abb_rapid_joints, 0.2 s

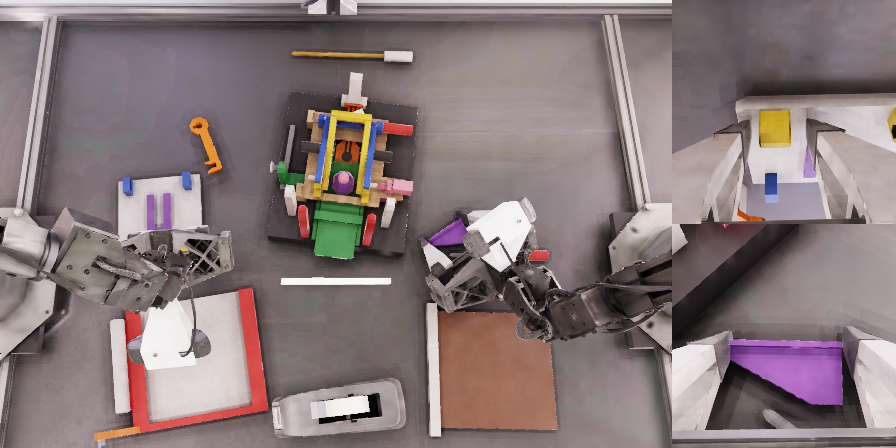R joints 17 17 56 86 -52 -21, 63 -153 12, 66 47 -58, 57 -82 -1, 60. L joints -8 3 47 33 51 53, 50 204 25, 44 4 -90, -9 100 0, 29. Camera -161 14 798, 30 -2 -96, -1 -100 1
T_ROB_R: MoveAbsJ [17.4,16.7,55.8,85.8,-51.7,-21.2], vmax, fine, tool0;
T_ROB_R: g_MoveTo 60.2;
T_ROB_L: MoveAbsJ [-8.5,3.2,47.5,33.4,51.2,52.7], vmax, fine, tool0;
T_ROB_L: g_MoveTo 29.3;

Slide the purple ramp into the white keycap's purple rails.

T_ROB_R: MoveAbsJ [17.6,16.8,55.6,85.8,-51.5,-21.0], vmax, fine, tool0;
T_ROB_R: g_MoveTo 60.6;
T_ROB_L: MoveAbsJ [-8.5,4.0,47.4,33.7,51.2,52.5], vmax, fine, tool0;
T_ROB_L: g_MoveTo 30.1;
